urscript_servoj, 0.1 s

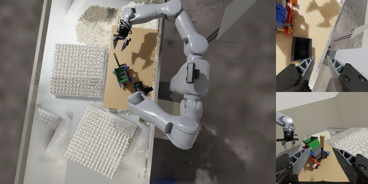R joints -1 -30 -17 -66 97 5 69, 519 -189 252, 26 95 -14, 90 -29 -32, 62. L joints -66 -70 76 -116 -116 28 -52, 277 77 204, -25 -44 -86, -81 -40 43, 33. Camera 334 175 1167, 1 -7 -100, -99 -10 0
servoj([-0.0119, -0.5209, -0.2931, -1.1489, 1.6856, 0.0883, 1.1995]) # right
rq_move(64) # right
servoj([-1.1570, -1.2186, 1.3264, -2.0160, -2.0181, 0.4925, -0.8992]) # left
rq_move(153) # left

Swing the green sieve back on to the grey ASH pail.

halt
